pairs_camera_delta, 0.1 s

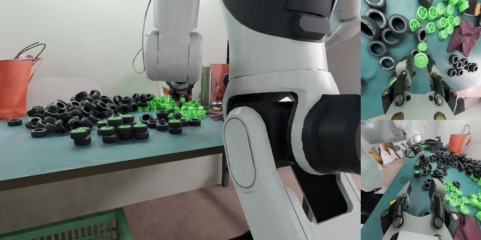R 197 -159 989, -91 9 -40, -41 -21 89, 46. L 6 -73 968, 2 68 74, 83 -42 36, 31. Camera 248, 0 -97 -23

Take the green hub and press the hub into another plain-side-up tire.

R: position x=+0 y=+0 z=+1 rotation rx=+0.1 ry=+0.0 rz=+0.0 grip=-1 | L: position x=+6 y=-13 z=-14 rotation rx=+6.2 ry=+3.0 rz=-12.5 grip=-13
